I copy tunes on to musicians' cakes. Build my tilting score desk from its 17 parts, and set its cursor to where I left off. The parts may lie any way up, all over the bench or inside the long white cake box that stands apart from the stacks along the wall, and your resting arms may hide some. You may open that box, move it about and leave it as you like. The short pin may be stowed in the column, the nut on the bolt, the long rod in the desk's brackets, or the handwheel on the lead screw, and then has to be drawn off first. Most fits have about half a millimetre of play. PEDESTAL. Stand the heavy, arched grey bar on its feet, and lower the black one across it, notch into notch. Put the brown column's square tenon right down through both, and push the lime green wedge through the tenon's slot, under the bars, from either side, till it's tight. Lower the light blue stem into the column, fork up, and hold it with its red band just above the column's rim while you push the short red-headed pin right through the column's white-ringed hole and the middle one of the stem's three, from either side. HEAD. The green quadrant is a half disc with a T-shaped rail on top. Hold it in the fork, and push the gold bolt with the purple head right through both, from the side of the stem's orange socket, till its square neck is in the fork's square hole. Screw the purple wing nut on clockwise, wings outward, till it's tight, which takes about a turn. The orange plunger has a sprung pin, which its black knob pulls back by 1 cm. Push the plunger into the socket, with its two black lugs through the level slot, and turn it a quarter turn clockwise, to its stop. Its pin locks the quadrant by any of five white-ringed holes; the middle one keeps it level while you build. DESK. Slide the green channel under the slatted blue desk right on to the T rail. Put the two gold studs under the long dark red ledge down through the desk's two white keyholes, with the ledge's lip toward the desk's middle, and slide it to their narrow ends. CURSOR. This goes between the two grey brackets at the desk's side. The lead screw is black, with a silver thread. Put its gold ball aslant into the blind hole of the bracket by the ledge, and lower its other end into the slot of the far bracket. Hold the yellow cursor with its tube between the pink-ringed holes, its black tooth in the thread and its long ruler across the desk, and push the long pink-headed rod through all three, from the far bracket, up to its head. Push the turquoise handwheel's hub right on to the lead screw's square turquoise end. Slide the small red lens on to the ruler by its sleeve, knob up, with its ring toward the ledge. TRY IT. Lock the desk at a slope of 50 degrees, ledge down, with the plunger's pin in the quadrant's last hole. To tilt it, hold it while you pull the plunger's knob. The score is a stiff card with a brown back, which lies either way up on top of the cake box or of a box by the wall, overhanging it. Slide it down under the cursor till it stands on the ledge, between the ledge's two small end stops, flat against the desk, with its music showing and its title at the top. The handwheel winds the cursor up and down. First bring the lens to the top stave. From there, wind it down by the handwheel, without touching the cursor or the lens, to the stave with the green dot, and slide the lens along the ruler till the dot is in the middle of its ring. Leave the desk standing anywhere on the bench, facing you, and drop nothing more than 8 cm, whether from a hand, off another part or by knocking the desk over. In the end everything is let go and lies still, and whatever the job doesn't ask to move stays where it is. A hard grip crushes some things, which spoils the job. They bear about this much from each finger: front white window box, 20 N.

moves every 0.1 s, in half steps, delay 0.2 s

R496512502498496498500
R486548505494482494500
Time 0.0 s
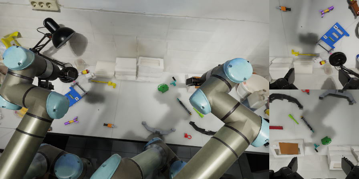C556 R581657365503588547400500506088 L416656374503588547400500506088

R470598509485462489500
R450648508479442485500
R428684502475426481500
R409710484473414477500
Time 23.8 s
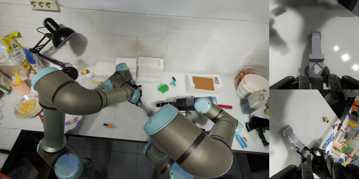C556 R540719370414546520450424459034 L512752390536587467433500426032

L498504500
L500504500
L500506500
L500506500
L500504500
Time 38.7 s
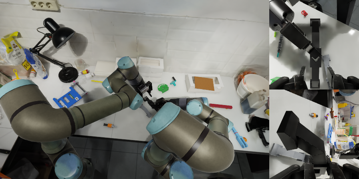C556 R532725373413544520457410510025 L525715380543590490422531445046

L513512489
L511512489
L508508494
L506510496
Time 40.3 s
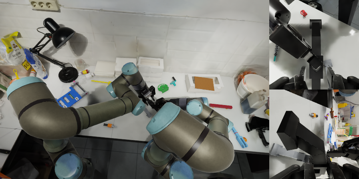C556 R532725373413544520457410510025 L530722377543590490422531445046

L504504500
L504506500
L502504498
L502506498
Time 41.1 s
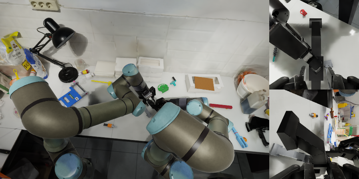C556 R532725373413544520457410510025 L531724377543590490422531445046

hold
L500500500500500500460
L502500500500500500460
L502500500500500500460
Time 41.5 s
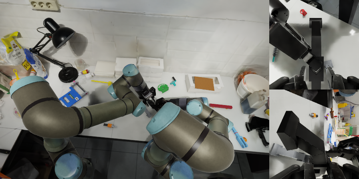C556 R532725373413544520457410510025 L531725377543590490422530445045

L500500500500500500470
L500500500500500500470
L500500500500500500470
hold
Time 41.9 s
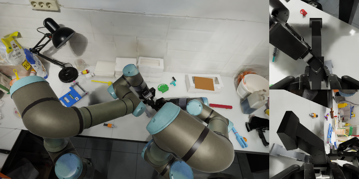C556 R531725373413544520457410510025 L531725377543590490422531445031

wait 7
R500500500500500500514
R500500500500500500509
R500500500500500500509
hold
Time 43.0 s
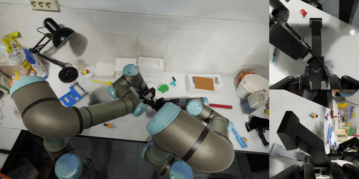C556 R531725373413544520457410510031 L531725377542590490422530445031

hold
R502500498
R508496498
R514494495
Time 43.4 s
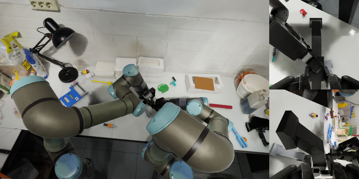C556 R531725373413544520457410510034 L531725377542590489422530445031

R518490495
R518490495
R518490497
R516492497
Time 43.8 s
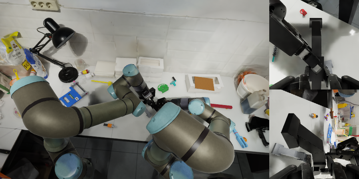C556 R534724372413544520457410510034 L531725377542590490422530445031

R514494497
R512496497
R512496497
R510494498
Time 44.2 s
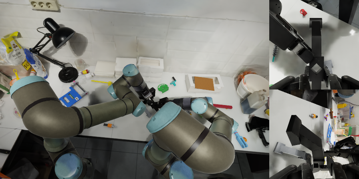C556 R537723372413544520457410510034 L531725377542590490422530445031

R510494498
R508496498
R508496498
R508496498
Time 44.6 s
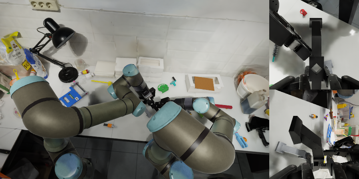C556 R539722372413544520457410510034 L531725377543590490422530445031

R508496498
R506498498
R506498498
R506498498
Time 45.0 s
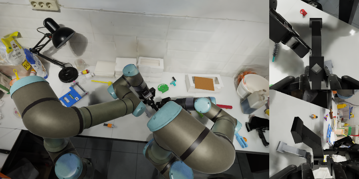C556 R540721371413544520457410510034 L531725377543590490422530445031

R506498500
R504498500
R504496500
R504498498
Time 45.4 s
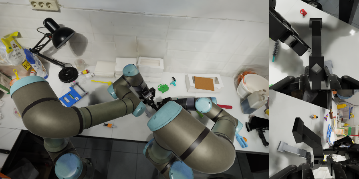C556 R541721371413544520457410510034 L531725377543590490422530445031

R506498498
R506498498
R506496498
R504498498
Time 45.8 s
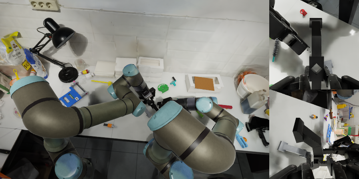C556 R542720371413544520457410510034 L531725377543590490422530445031

R504498500
hold
hold
hold
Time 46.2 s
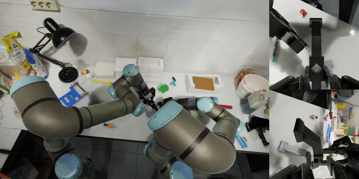C556 R542720371413544520457410509034 L531725377543590490422530445031

hold
L500502500500502500490
L498504502504506502490
L494510506508514504490
L489516511512522507490
L487520515514530509490
L483522517517536511490
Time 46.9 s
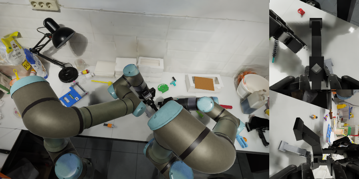C556 R542720371413544520457410510034 L531726377540591490418531453031

L481524519519540511490
L477526519521544513490
L475528519521548515490
L473528519521552517490
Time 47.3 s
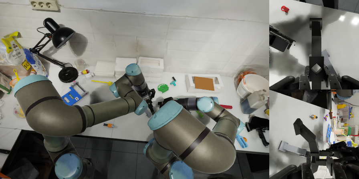C556 R542720371413544520457410510034 L527729381532594492407530478031

L473526521519556517490
L471526521517556517490
L471524519515556517490
L471522519513554517490
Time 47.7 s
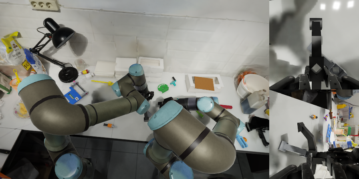C556 R542720371413544520457410510034 L522734384520598496403520515031

L473518517511554517490
L475518517509550516490
L477516515507544514490
L479514513505538514490
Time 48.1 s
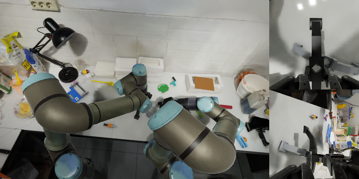C556 R542720371413544520457410510034 L518737388509600498413508548031

L481510511505532512490
L486508507502524510490
L490506504500514506490
L496506502500506504490
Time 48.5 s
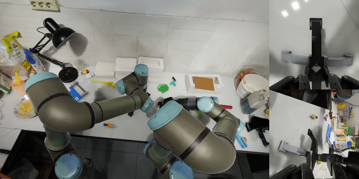C556 R542720371413544520457410510034 L514738390502600500424501566031

L496504502
L498504502
L496504498
L496504498
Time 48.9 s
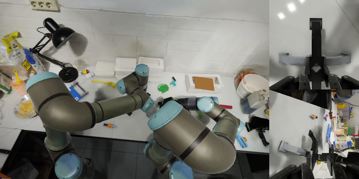C556 R542720371413544520457410510034 L514738390500600500426500567031

L496504498
hold
hold
L500504500
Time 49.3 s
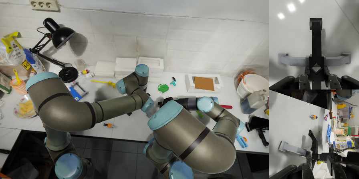C556 R542720371413544520457410510034 L514739390500600500426500568031

L500504500
L500506500
L500506500
L500506500
L500506500
L500506500
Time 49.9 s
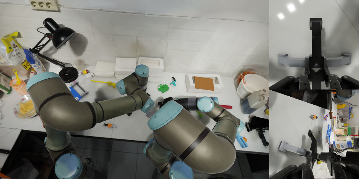C556 R542720371413544520457410510034 L514740390500600500426500568031

L500506500
L500506500
L500506500
L502506500
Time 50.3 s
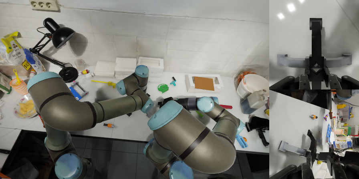C556 R542720371413544520457410510034 L514741390500600500426500568031

L502506500
L500506500
L500506502
L500506502
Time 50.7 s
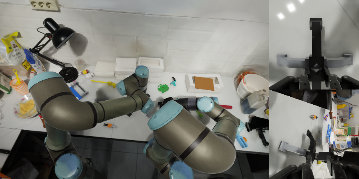C556 R542720371413544520457410510034 L514742390500600500426500568031

L500506502
L500504502
L500506500
L500506500
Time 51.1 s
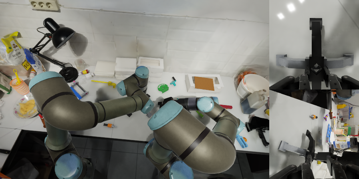C556 R542720371413544520457410510034 L514743390500600500426500568031

L500506500
L500506500
L500506500
L500506500
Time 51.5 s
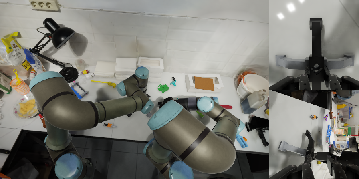C556 R542720371413544520457410510034 L514744390500600500426500568031

L500506500
L500506500
L500506500
L500506502
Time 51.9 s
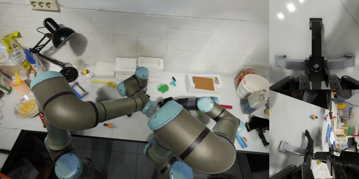C556 R542720371413544520457410510034 L514745390500600500426500568031

L500506500
L500506500
L500506500
L500506502
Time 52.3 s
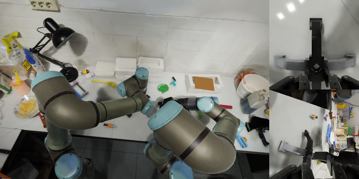C556 R542720371413544520457410510034 L514745390500600500426500568031

L500506500
L500506500
L500504500
L500504500
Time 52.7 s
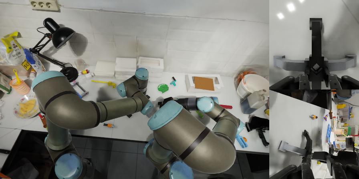C556 R542720371413544520457410510034 L514746390500600500426500568031

hold
L500504500
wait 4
L500500500500500500514
L500500500500500500509
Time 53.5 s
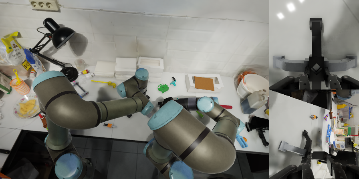C556 R542720371413544520457410510034 L514747390500600500426500568031

L500500500500500500509
hold
hold
hold
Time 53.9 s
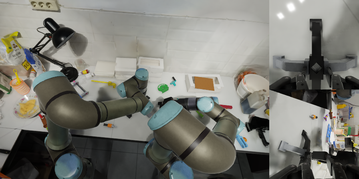C556 R542720371413544520457410510034 L514747390500600500426500568039

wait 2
L500492500
L500484500
L500470500
L502460500
L502446500
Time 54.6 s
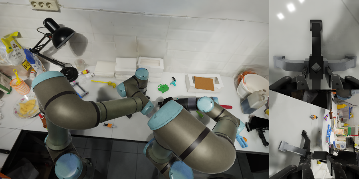C556 R542720371413544520457410510034 L514745390500600500426500568039

L502440500
L500436502
L500436502
L500456502
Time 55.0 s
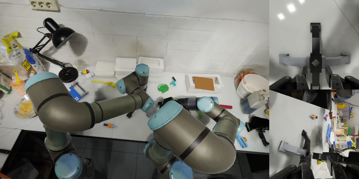C556 R542720371413544520457410510034 L514735390500600500426500568039

L500480500
hold
hold
L488486507502498498500
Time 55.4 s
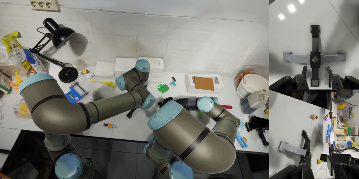C556 R542720371413544520457410510034 L514730390500600500426500568039

L455450520506492496500
L402402537512484491500
L348358544519476489500
L302330538523470487500
L269316517527464489500
